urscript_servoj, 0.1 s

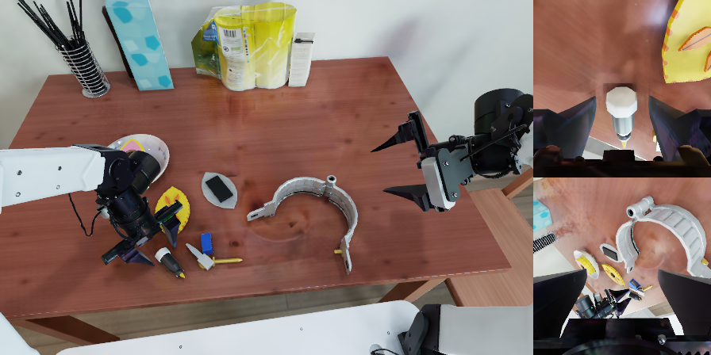R joints -24 76 60 -62 -45 -138, 278 -283 192, 41 62 -67, -70 -27 -67, 74. L joints -25 106 62 -54 15 -61, 235 152 21, -24 -18 -95, 63 -78 -1, 50. Camera -35 -37 623, 59 -6 -80, -11 -99 0
servoj([-0.4171, 1.3216, 1.0550, -1.0765, -0.7934, -2.4068]) # right
rq_move(40) # right
servoj([-0.4389, 1.8531, 1.0873, -0.9434, 0.2621, -1.0640]) # left
rq_move(109) # left

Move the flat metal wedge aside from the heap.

rq_move(41) # right
servoj([-0.4637, 1.8062, 1.1798, -1.0725, 0.2249, -1.1067]) # left
